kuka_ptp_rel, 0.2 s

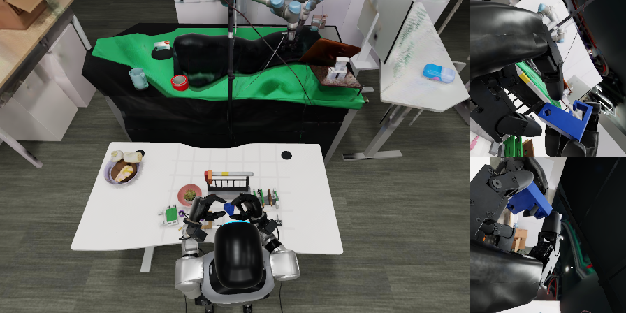R joints -5 -15 29 3 22 -46 3, 218 -2 282, -26 90 36, 69 -9 72, 46, tips -10 56 129, 0 108 126, -44 50 62. L joints 6 1 2 -17 13 -25 -20, 237 33 251, 4 -98 -20, -60 13 -79, 37, tips -15 -64 127, -16 -112 126, -52 -47 58. Camera -146 11 1138, 57 -3 -82, -7 -100 -1

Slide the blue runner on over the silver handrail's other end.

R: GRIP(0.0)
L: PTP_REL {A1 -0.02, A2 0.14, A3 -1.09, A4 0.53, A5 0.60, A6 -0.26, A7 1.37}
L: GRIP(34.5)
